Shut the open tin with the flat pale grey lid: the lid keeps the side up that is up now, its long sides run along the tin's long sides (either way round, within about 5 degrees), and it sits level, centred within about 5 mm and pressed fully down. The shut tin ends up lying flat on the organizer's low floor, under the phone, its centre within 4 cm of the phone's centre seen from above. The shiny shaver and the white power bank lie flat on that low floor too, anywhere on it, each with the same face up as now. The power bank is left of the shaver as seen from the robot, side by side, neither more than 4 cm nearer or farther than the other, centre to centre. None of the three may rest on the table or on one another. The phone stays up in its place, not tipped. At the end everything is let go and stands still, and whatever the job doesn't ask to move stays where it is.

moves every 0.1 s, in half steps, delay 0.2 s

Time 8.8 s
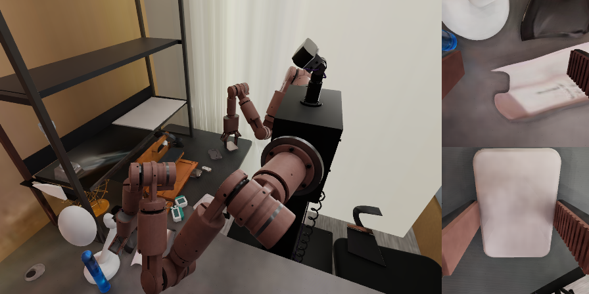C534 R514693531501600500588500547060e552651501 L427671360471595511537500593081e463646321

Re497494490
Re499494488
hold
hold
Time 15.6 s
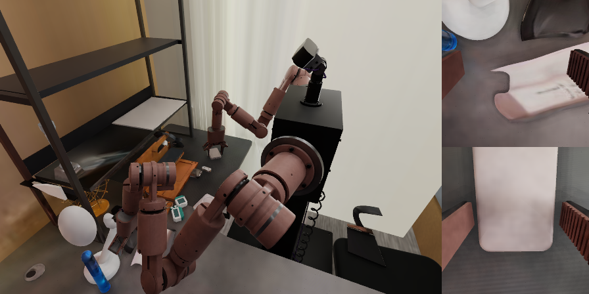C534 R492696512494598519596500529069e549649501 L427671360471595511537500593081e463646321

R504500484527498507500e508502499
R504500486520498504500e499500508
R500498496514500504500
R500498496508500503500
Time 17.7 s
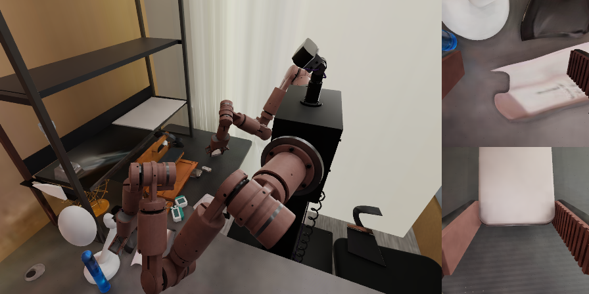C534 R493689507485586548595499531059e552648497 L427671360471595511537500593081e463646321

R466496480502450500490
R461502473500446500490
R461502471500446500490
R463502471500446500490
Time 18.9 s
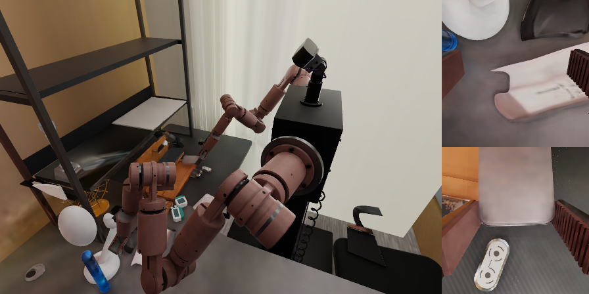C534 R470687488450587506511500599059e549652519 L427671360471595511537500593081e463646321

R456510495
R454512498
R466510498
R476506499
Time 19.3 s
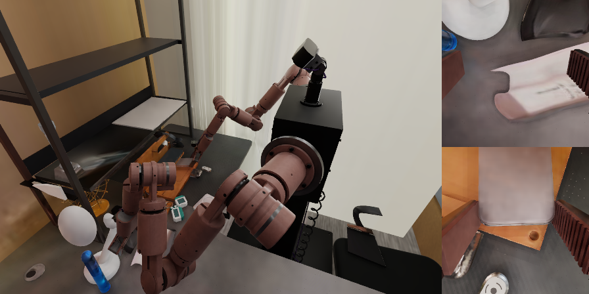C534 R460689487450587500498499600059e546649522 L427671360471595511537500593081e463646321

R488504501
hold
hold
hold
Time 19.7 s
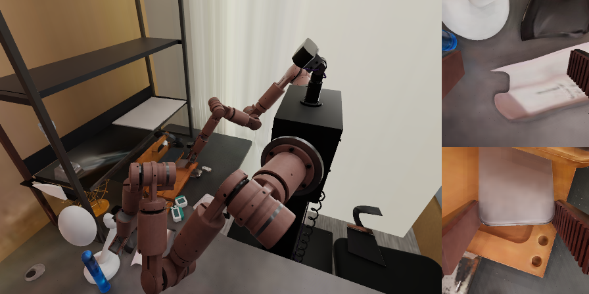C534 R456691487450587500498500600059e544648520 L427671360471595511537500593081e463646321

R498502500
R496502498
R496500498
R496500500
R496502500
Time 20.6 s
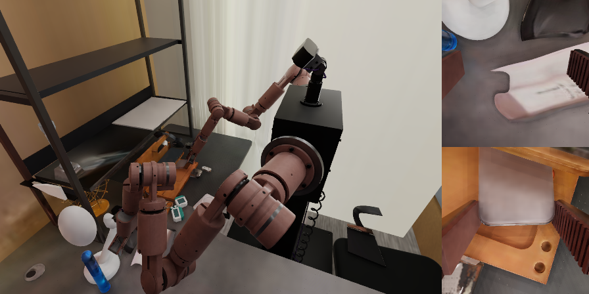C534 R454691486450587499498500600059e543647520 L427671360471595511537500593081e463646321

R496502500
R494502497
R494502499
R496502500
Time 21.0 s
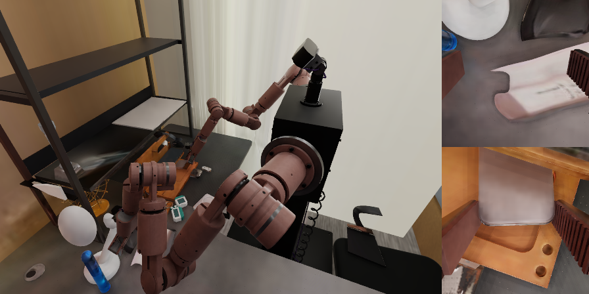C534 R454691486450587499498500600059e543647520 L427671360471595511537500593081e463646321

R496502500
hold
R498502500
R500504500
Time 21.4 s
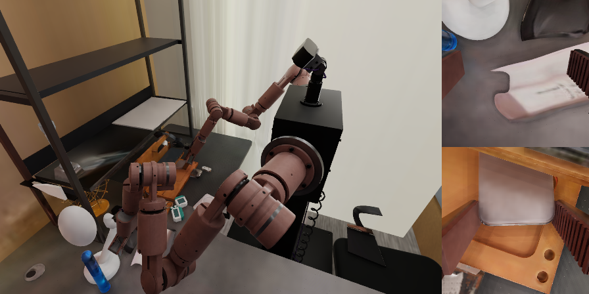C534 R453692486450587499498500600059e543647519 L427671360471595511537500593081e463646321

R500504500
R498504500
R500504500
R500500500
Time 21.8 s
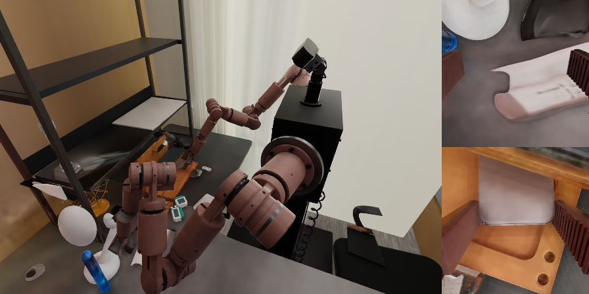C534 R452692485450586499498500600059e543647519 L427671360471595511537500593081e463646321

R500500500
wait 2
R500500500500500500514
R500500500500500500506
hold
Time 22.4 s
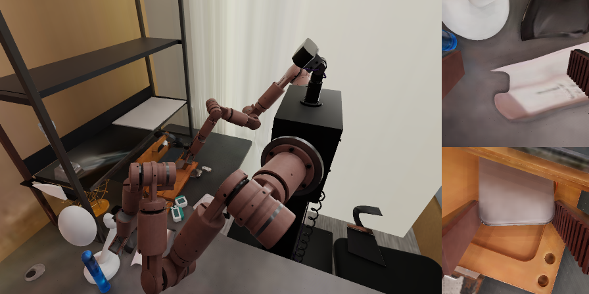C534 R452692485450586499498500600060e543646519 L427671360471595511537500593081e463646321

hold
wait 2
R510492501
R520484500
R528474499
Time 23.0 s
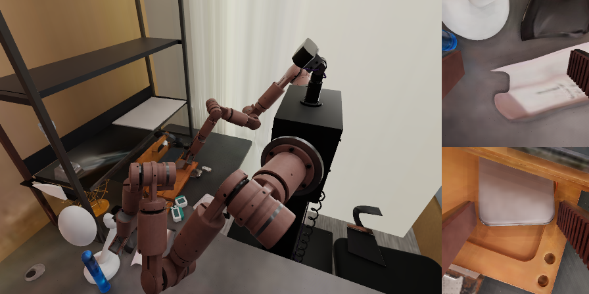C534 R452691485450586499498500600066e543647519 L427671360471595511537500593081e463646321

R534470500
R534474488500508498500
R531480476500518496500
R527486459499526494500
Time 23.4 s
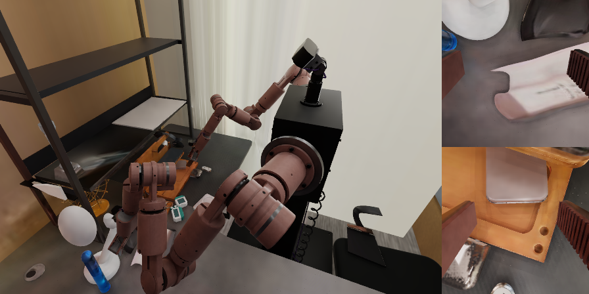C534 R459686485450587500500500600066e544647518 L427671360471595511537500593081e463646321

R527492447497534492500
R524494449499530492500
R520494454499524494500
R514494469499516496500
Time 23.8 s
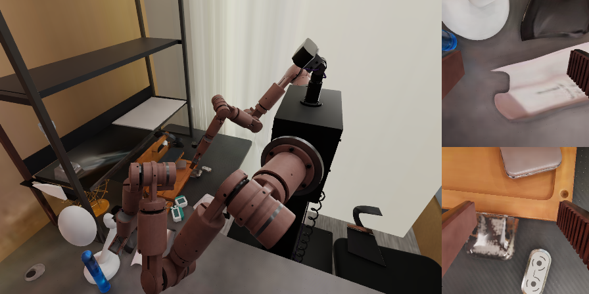C534 R465685478456589509520500598066e543644508 L427671360471595511537500593081e463646321

R508496481500510498500
R503498490
R502500496e495498505
R500500500e495500509
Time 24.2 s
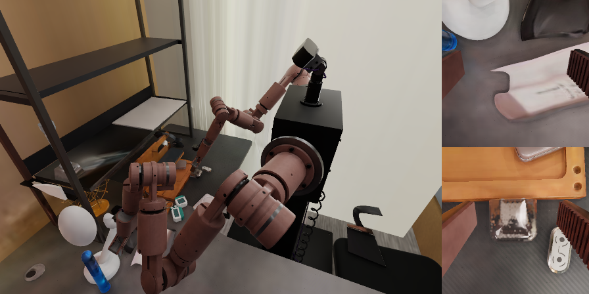C534 R468684472460591515534499594066e542639498 L427671360471595511537500593081e463646321

hold
hold
hold
hold
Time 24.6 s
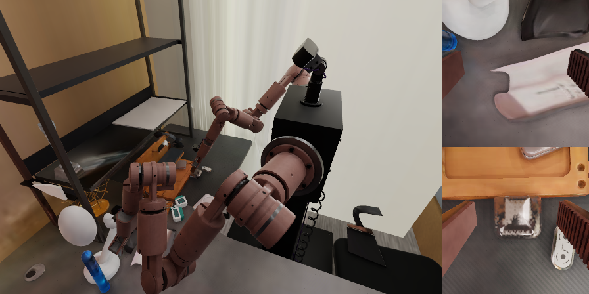C534 R468684471460591514533500594066e542639498 L427671360471595511537500593081e463646321

hold
R502514500498498500500
R502528500498496500500
R502528502
R502524502
R502524500
R500522500
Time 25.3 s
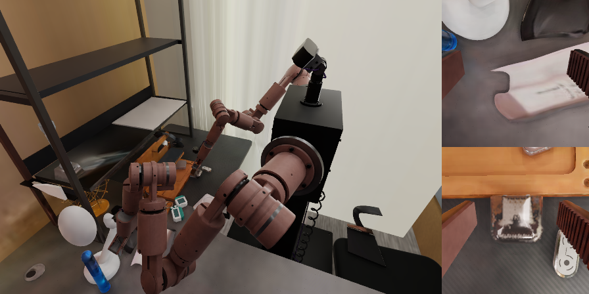C534 R468688471460590513532500595066e543641500 L427671360471595511537500593081e463646321

R500520500e498504516
R500520500e496504516
R500512502
hold
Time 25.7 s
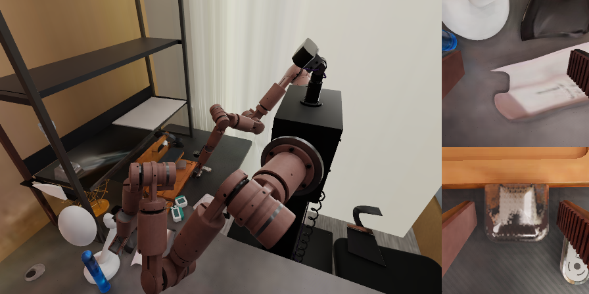C534 R469693471461591513532500595066e544643501 L427671360471595511537500593081e463646321

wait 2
R500500500500500500493
R500500500500500500493
R500500500500500500487
R500500500500500500487
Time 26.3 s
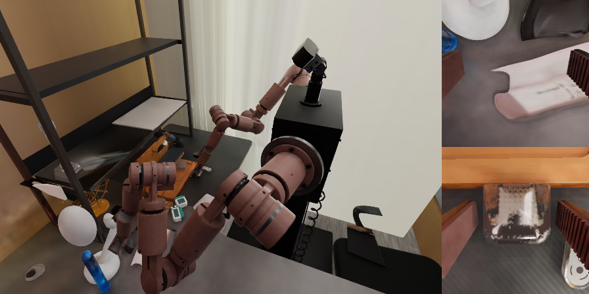C534 R469694471460591513532500595064e544643502 L427671360471595511537500593081e463646321

R500500500500500500487
R500500500500500500487
R500500500500500500493
R500500500500500500493
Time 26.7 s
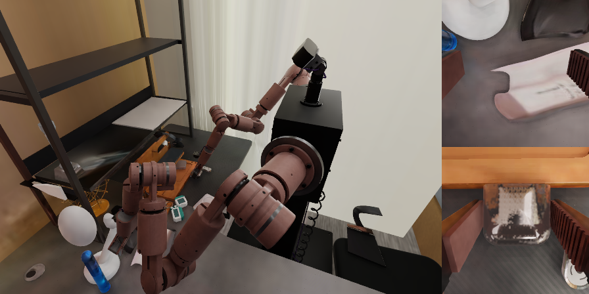C534 R469694471460591513532500595054e544643502 L427671360471595511537500593081e463646321

R502484500500500500493
R504468499
R497456494500498502490
R491450491502494500490
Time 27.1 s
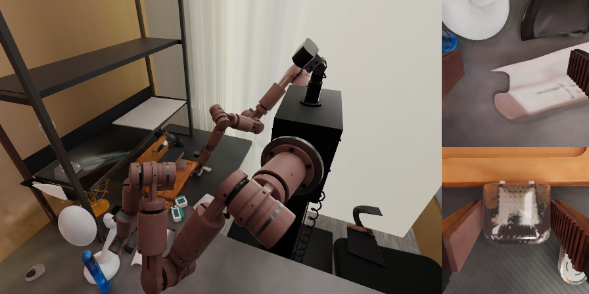C534 R469692472461591514532500595054e543642502 L427671360471595511537500593081e463646321

R463470473502484500490
R435492458500474502490
R431506473500478500490
R431512490500486500490e468456502
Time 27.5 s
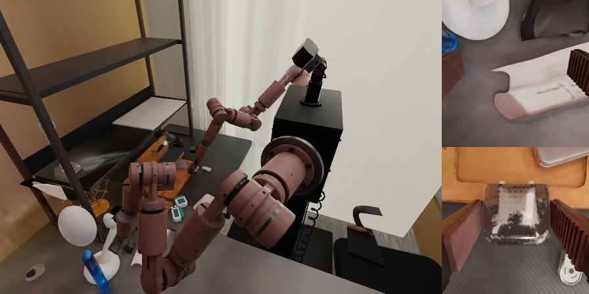C534 R463685467459590511523499597053e539636500 L427671360471595511537500593081e463646321

R445516503500494500490e473462505
R456516515
R471516510
R481514506
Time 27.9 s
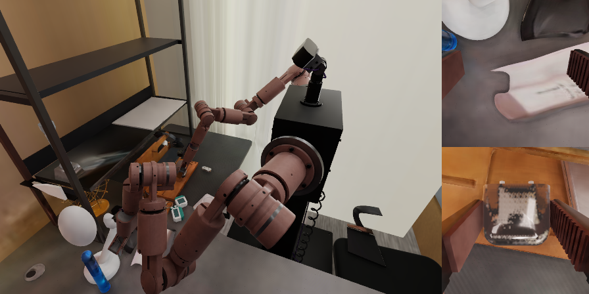C534 R450688465458590506514500599053e534628500 L427671360471595511537500593081e463646321

R492508501
hold
hold
hold
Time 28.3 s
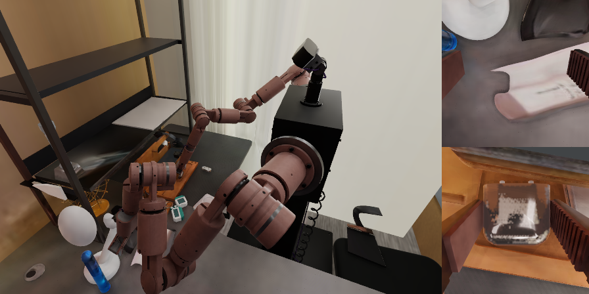C534 R446691466458591506514499599053e532626499 L427671360471595511537500593081e463646321

R498500500
R498502500
R498504500
R498504502
R498504502498500498490
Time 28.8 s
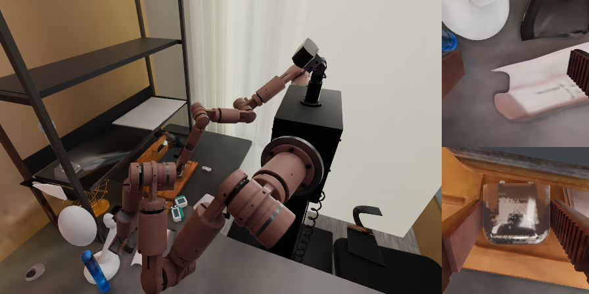C534 R446690466458591506514500599053e532626499 L427671360471595511537500593081e463646321

R498504500
R498504500
R500504500
R500504500
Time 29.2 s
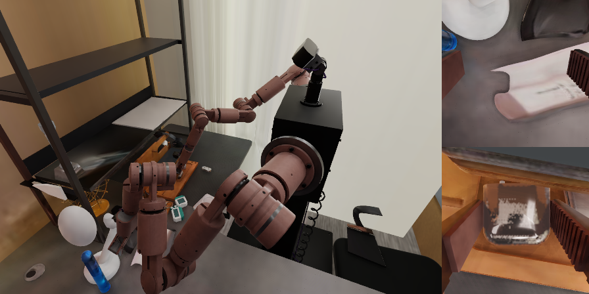C534 R446691466459591506514500599053e532625499 L427671360471595511537500593081e463646321

R498504500
R498504500
R500504500
R500500500
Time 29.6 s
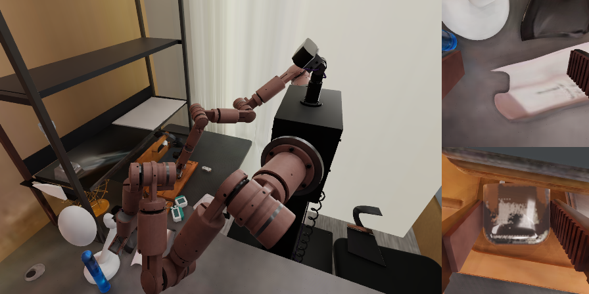C534 R445692466458591506514500599054e532625499 L427671360471595511537500593081e463646321

R500500500
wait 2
R500500500500500500514
R500500500500500500509
R500500500500500500506
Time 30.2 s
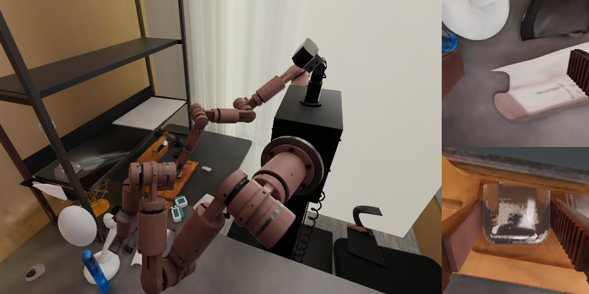C534 R445692466458591506514500599054e532625499 L427671360471595511537500593081e463646321

hold
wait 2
R506488499 L509498509500508500500
R514476498 L518500518500516500500
R521462496 L534500534498530500500e488486482
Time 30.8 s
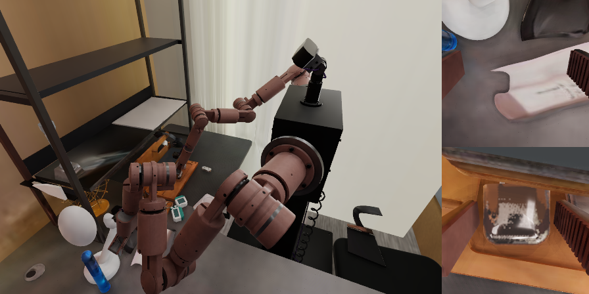C534 R445691466459591506514500599062e532625499 L428671361471595511537500593081e463645321

R527454497 L548500548498540500500e480478479
R537462515500508500500 L558500553498550500500
R547472530500516498500 L566502567498558500500
R561482548499524496500 L568504571498558500500e476478511
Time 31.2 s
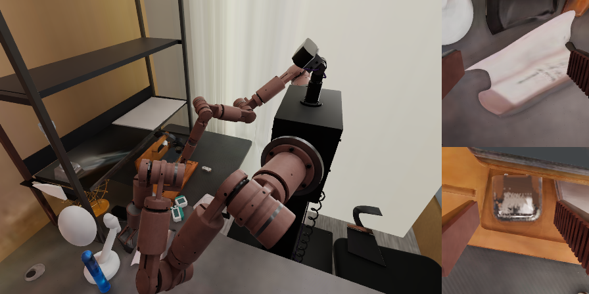C534 R451683466459591506515500599062e533627501 L437671369475595517560501580081e460643320

R569486561497530494500 L570504571498560498500e472472511
R567490561499528494500 L566508569496560500500
R562490556499526496500 L566510573498560500500
R549492544499520496500 L566512573498560500500
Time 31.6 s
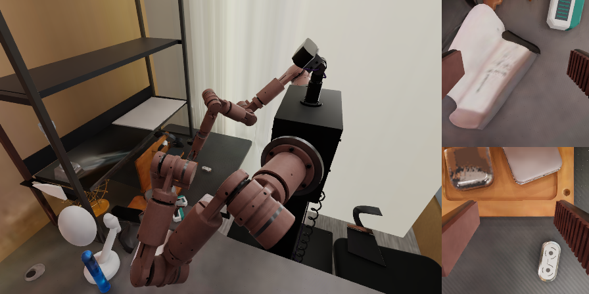C534 R465679477464593512534500594062e535633505 L452672385486596524589502545081e457640324

R538496535499516496500 L564514572498558500500
R523498523498512498500 L563516574498560498500e493488554
R512498514500506500500 L561518574498560500500
R505498505 L558520572498556500500
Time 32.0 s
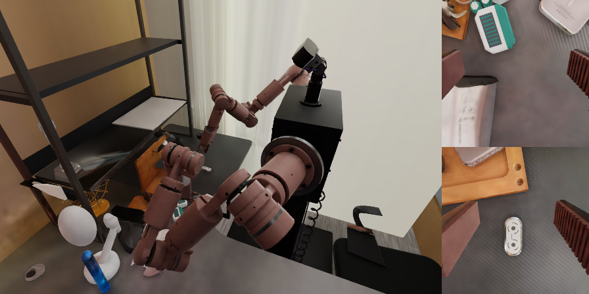C534 R475677486470594517547500588062e536637509 L466675401499596526600502499081e456639335

L556520569498556500500
L545518558498544500500
L535516547498534500500
L523510529500524500500
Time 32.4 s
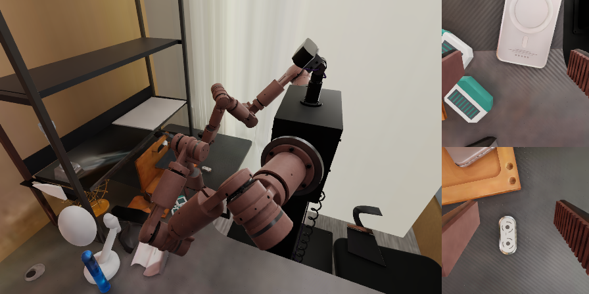C534 R476677487470594517549500587062e537638509 L478679416510597523590501457081e456637347

L512504516500512500500e516508520
L505502507e512510514
L504500502
hold
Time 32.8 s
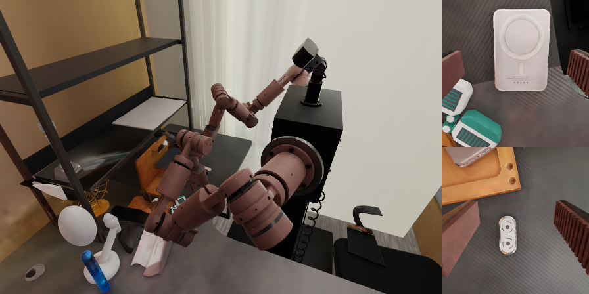C534 R476677487470594517549500587062e537638509 L483681422513597521582501443081e458636354

hold
L502512498
L502526496
L505536495
L505540495
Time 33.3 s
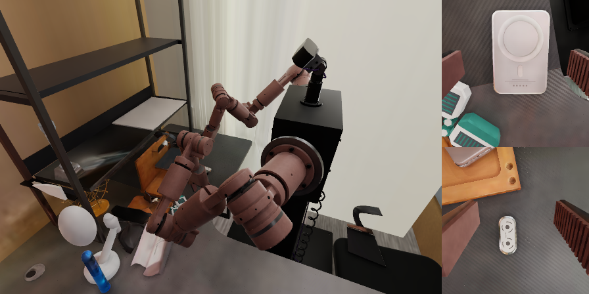C534 R476677487470594517549500587062e537638509 L483683422513597521582501443081e459638354

L503532494e523530491
L502524496e525528497
L506520501
L502518500
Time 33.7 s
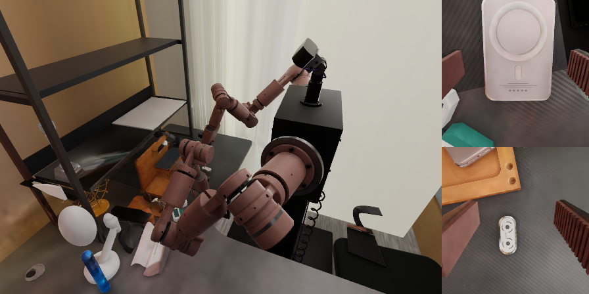C534 R476677487470594517549500587062e537638509 L483690421513597521582501443081e461642351

L500518498
L500518498e518518498
L500510500e516516502
hold
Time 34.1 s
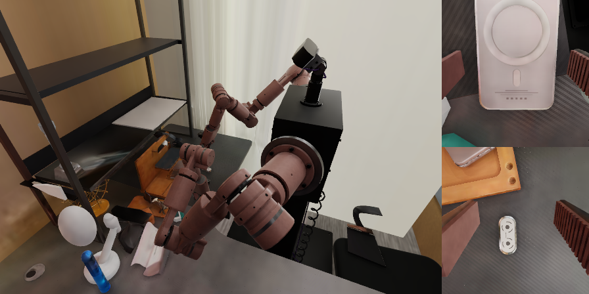C534 R476677487470594517549500587062e537638509 L484694421513597521582501443081e464645350

hold
hold
L500500500500500498492
L500500500500500498492
L500500500500500500483
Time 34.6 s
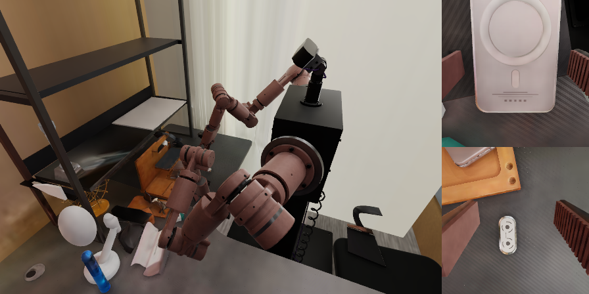C534 R476677487470594517549500587062e537638509 L484695421514597521582500443080e466647349

L500500500500500500483
L500500500500500500484
L500500500500500500489
L500500500500500500492
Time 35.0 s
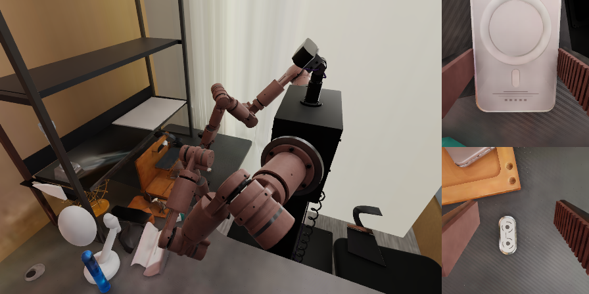C534 R476677487470594517549500587062e537638509 L484695421514597521582500443065e466647349

L500500500500500500492
L500484500
L500468500
L496452503
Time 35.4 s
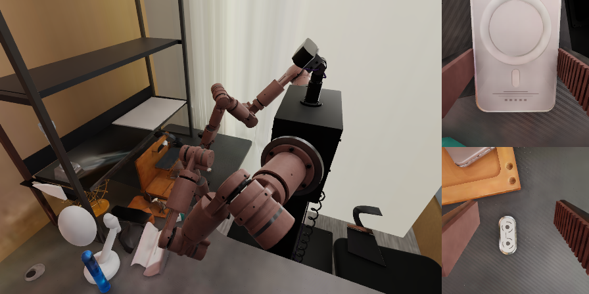C534 R476677487470594517549500587062e537638509 L484695421514597520582500443065e465647350

L491440505500500498490
L484458512500478498490
L478482517500458500490
L472494519500450500490
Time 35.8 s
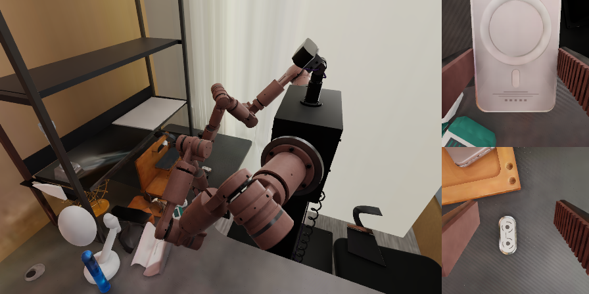C534 R476677487470594517549500587062e537638509 L483685421514597521584499446065e463643354

L465498522500444500490
L465502522500444500490e526514519
L465502522500444500490e525512523
L465500522500444500490
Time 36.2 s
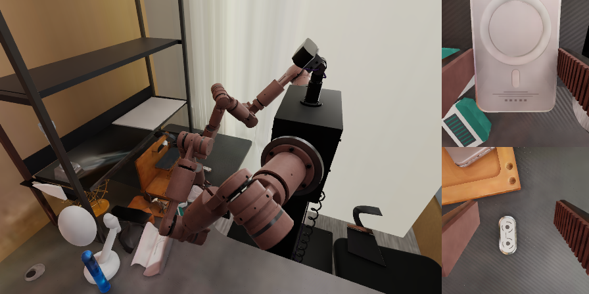C534 R476677487470594517549500587062e537638509 L475683426505597525599499484065e466644358

L465500524500444502490
L465500524500444500490
L465500522500444500490
L465500522500442500490
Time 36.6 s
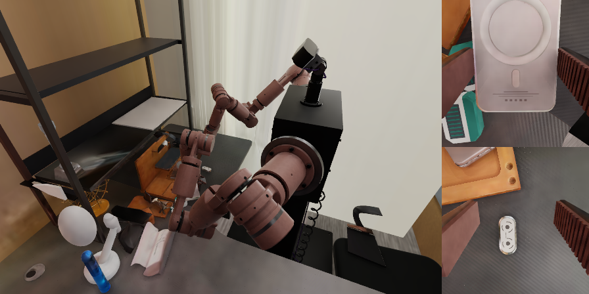C534 R476677487470594517549500587062e537638509 L467684431494597524596499529065e471645363

L465500522502444500490
L465498524502444500490
L465500522500444500490
L465500522500444500490
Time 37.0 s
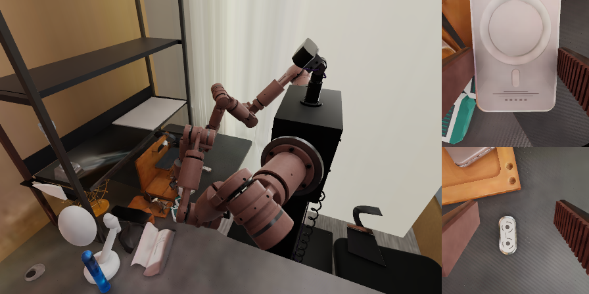C534 R476677487470594517549500587062e537638509 L460684434485597520577499564065e475644369

L465502520500444500490
L461506521500460500490
L457510521500476500490
L454516516500488500490e473472503
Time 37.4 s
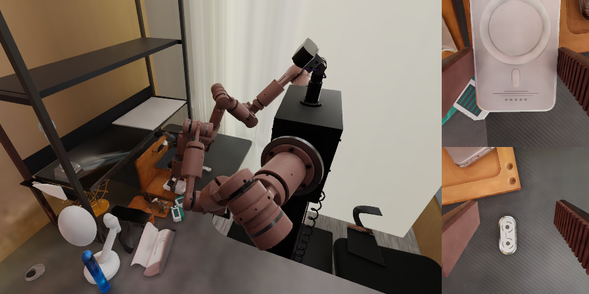C534 R476677487470594517549500587062e537638509 L451685439478597511539499592065e478639378

L454522515e470476496
L465520506
L483516504
L492508503
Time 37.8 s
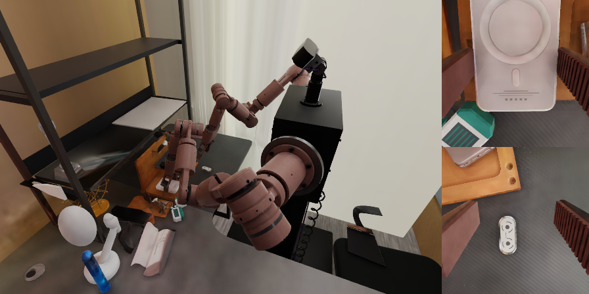C534 R476677487470594517549500587062e537638509 L442688443477597509530498595065e475635379

hold
hold
hold
hold
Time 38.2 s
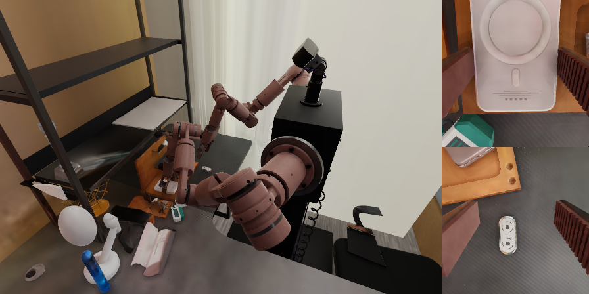C534 R476677487470594517549500587062e537638509 L440690444477597509530498595065e474634379

L502502500498502502490
L502504498
hold
L500504500
hold
L500502500
